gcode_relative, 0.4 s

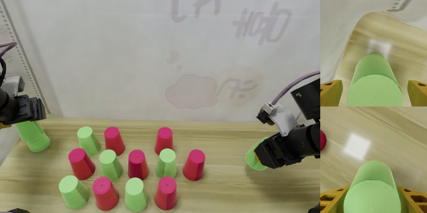R 175 -236 124, 40 20 -89, 44 -90 0, 47. L 298 402 121, 39 11 -91, 28 -96 0, 69. Camera -84 56 544, 70 -6 -71, -6 -100 2

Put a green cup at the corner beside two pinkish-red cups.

T1 G91 G1 X-22.2 Y41.2 Z-1.8 A-0.1 B0.1 C10.3 S36.0
T2 G91 G1 X0.0 Y0.0 Z0.0 A-0.1 B-0.1 C0.0 S36.8
